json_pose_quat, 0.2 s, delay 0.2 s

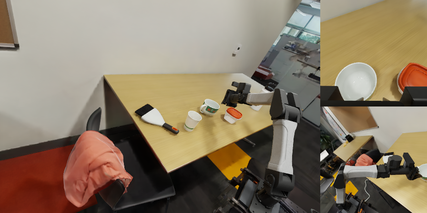R 475 407 151, 69 51 -51, 58 -81 -2, 35. Camera -640 215 645, 71 43 -55, 65 -70 29
{"arm": {"position": [0.475, 0.407, 0.151], "rotation": [0.159, -0.828, -0.261, -0.470], "gripper": 0.035}}

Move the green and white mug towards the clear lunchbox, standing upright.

{"arm": {"position": [0.474, 0.408, 0.149], "rotation": [0.151, -0.827, -0.267, -0.472], "gripper": 0.034}}
